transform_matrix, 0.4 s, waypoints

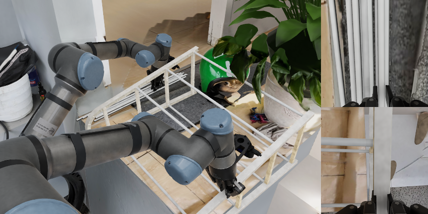R 356 -468 181, 18 -14 -97, -26 -96 9, 17. L 832 172 34, 3 22 -97, -22 -95 -22, 15. Camera -221 -644 953, 63 47 -62, 59 -80 0
right matrix: 0.949 -0.258 0.182 0.356 -0.235 -0.962 -0.139 -0.468 0.211 0.089 -0.973 0.181; gripper: 0.017
left matrix: 0.974 -0.224 0.032 0.832 -0.225 -0.949 0.221 0.172 -0.019 -0.223 -0.975 0.034; gripper: 0.015

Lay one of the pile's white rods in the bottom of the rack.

right matrix: 0.949 -0.259 0.182 0.356 -0.235 -0.962 -0.140 -0.468 0.211 0.090 -0.973 0.181; gripper: 0.000
left matrix: 0.974 -0.224 0.031 0.832 -0.225 -0.949 0.221 0.174 -0.020 -0.223 -0.975 0.029; gripper: 0.016
